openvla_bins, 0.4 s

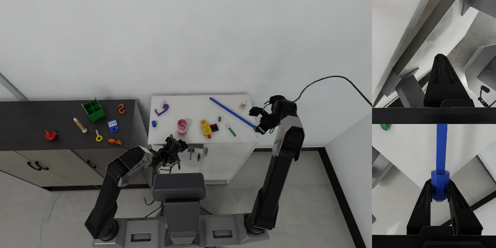R 371 27 1042, -20 35 91, 68 -62 39, 22. L -53 154 1072, 28 -1 96, 56 81 -16, 0. Camera 958, 1 -52 -86

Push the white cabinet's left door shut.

128 128 128 128 128 128 0 130 120 133 128 128 128 0
